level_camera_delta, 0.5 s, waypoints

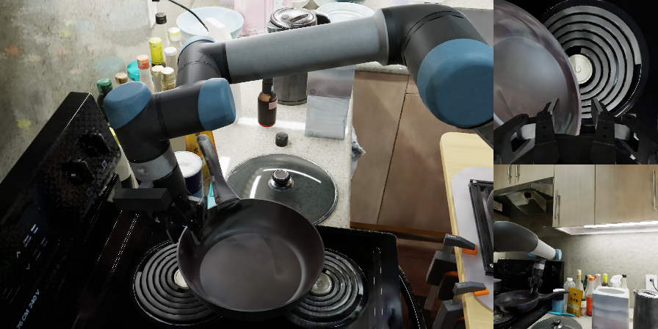R -114 735 672, 25 97 -8, -93 26 27, 40. Camera 860, 0 65 76, 100 0 0

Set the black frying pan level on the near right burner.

R504509499501500499460
